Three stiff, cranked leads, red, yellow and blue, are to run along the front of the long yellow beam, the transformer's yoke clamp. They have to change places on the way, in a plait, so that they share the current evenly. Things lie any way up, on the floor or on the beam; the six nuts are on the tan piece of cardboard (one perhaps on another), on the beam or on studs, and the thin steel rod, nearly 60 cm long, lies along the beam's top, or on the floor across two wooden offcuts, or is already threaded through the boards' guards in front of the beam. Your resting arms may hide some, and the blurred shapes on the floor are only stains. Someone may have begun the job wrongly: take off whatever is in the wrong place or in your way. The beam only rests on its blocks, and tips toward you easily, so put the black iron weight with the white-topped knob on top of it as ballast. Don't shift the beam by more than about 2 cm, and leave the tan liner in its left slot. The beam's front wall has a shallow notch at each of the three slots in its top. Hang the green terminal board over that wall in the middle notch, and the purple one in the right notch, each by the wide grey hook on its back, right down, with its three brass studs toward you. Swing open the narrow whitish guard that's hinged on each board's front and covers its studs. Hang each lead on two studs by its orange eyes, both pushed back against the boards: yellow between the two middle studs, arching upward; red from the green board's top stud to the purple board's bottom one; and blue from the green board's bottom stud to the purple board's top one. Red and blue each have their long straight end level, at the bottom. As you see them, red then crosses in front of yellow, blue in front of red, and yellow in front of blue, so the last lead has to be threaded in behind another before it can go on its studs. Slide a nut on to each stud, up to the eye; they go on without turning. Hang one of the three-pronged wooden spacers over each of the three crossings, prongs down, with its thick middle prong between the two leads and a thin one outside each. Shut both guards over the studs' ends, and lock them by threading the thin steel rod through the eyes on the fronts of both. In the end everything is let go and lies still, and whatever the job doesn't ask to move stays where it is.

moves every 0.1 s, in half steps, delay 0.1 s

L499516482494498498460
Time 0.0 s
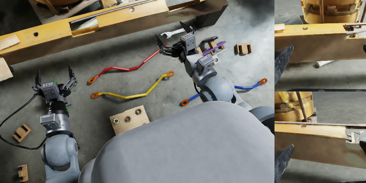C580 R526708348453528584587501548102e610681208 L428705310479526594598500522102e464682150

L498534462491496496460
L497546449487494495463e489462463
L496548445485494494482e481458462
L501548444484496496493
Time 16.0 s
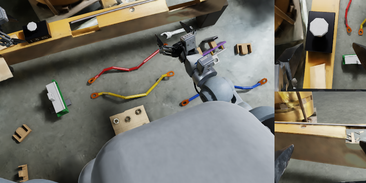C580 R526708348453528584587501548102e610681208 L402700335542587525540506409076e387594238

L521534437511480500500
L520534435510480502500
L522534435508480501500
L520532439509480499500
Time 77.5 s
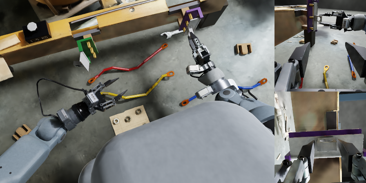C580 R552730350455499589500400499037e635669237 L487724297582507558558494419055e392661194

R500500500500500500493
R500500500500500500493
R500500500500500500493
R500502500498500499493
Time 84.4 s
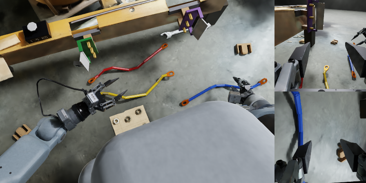C580 R610775311489577562494437577048e651632253 L487724297582507558558494419055e392661194

R506514481491508496500
R506514481493506497500
R506516481491508496500
R508516480491508496500
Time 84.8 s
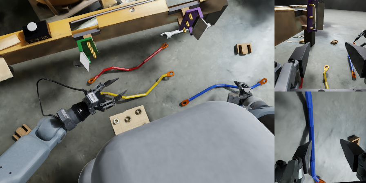C580 R613779307496582558497442582048e651634252 L487724297582507558558494419055e392661194

R504512484494506500500
R505512483494506500500
R507514483493506497500
R507512483493504497500
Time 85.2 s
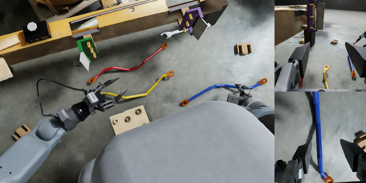C580 R614781305499584555500445584048e650635251 L487724297582507558558494419055e392661194

R503510486494504498500
R503508488
R499504493
R499502493
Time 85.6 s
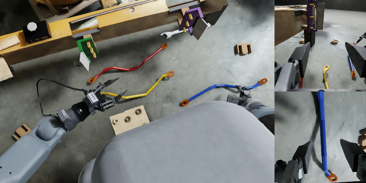C580 R615782303502585552501448585048e650636250 L487724297582507558558494419055e392661194

R499502493
R499502493
R499502493
R500502496
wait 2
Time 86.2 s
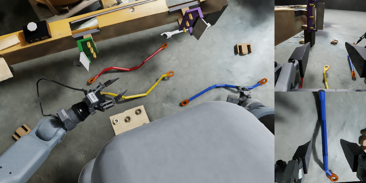C580 R615783303502586552501448586048e650637250 L487724297582507558558494419055e392661194

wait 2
R499522513500500500495
R499540523500500500495
R502530522503502499493
R504526523503502499493
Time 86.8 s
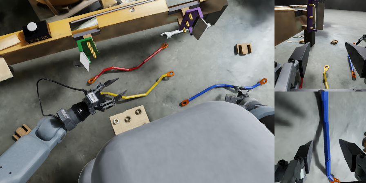C580 R615787305502586551501449586044e649641248 L487724297582507558558494419055e392661194

R501530518500500500493
R503528520500500500494
R503522519
R502514512
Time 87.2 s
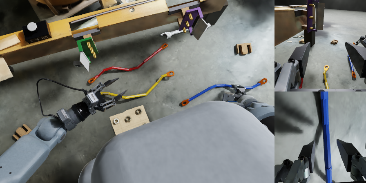C580 R615793308503586551502449586036e647647247 L487724297582507558558494419055e392661194

R503512510
R501512507
R501512509
R501514509
